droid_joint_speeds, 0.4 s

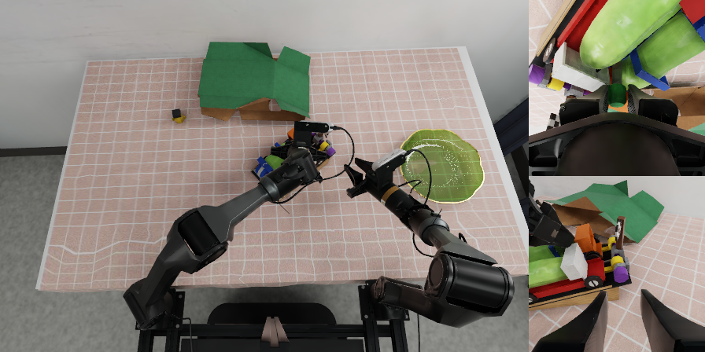R joints -16 84 -22 -63 -48 30, 334 -240 116, 79 46 -41, 50 -87 0, 29. L joints -54 128 -112 33 56 -59, 396 -92 112, 60 -6 -80, 14 99 3, 20. Camera -6 1 915, 37 0 -93, -4 -100 -2

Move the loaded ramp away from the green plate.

[0.00, 0.00, 0.00, 0.00, 0.00, 0.00, 0.70, 0.08, -0.51, 0.84, 0.05, -0.34, -0.05, 1.00]
